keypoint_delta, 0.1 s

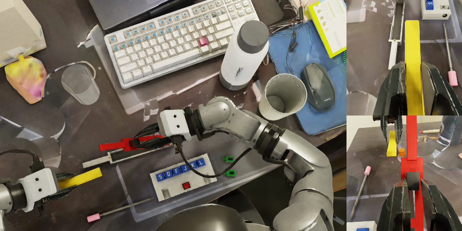R -67 871 127, -93 23 -28, -29 1 96, 14. L -208 891 45, 74 61 27, 35 0 -94, 18. Camera 984, 0 98 20, 100 0 0

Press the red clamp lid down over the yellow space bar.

R512506505492470511500469484 L523512534497502504509502477
